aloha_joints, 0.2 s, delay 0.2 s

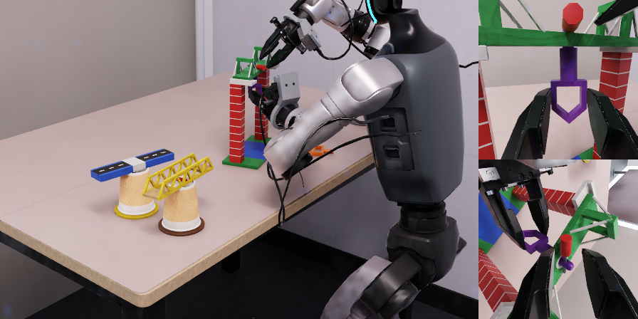R joints -76 -52 30 0 -3 -21 70, 322 -25 224, 32 66 -68, 26 63 73, 25. L joints -49 34 -70 -10 -33 -13 60, 340 -16 150, 93 -28 25, -29 -96 0, 31. Camera -489 1169 564, 55 -75 -37, -80 -60 1
[-0.855, 0.594, -1.213, -0.172, -0.580, -0.229, 1.041, 0.38, -1.320, -0.912, 0.519, -0.006, -0.048, -0.362, 1.215, 0.31]

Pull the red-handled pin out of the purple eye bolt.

[-0.855, 0.594, -1.213, -0.172, -0.580, -0.229, 1.041, 0.25, -1.315, -0.875, 0.547, 0.006, -0.094, -0.354, 1.187, 0.25]
